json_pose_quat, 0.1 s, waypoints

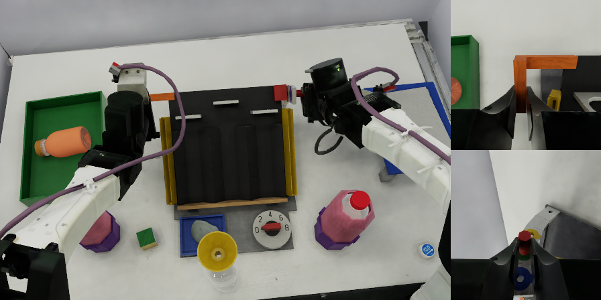R 475 -172 152, 69 -15 -71, -71 4 -70, 16. L 467 192 145, 88 -3 -48, -3 -100 0, 14. Camera 5 46 888, 43 -3 -90, -10 -99 -2
{"right": {"position": [0.475, -0.172, 0.152], "rotation": [0.223, -0.620, 0.686, -0.308], "gripper": 0.016}, "left": {"position": [0.467, 0.192, 0.145], "rotation": [0.008, 0.861, -0.015, 0.508], "gripper": 0.014}}

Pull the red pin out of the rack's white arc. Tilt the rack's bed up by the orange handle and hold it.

{"right": {"position": [0.475, -0.165, 0.153], "rotation": [0.226, -0.616, 0.688, -0.309], "gripper": 0.000}, "left": {"position": [0.467, 0.190, 0.145], "rotation": [0.008, 0.861, -0.017, 0.507], "gripper": 0.000}}
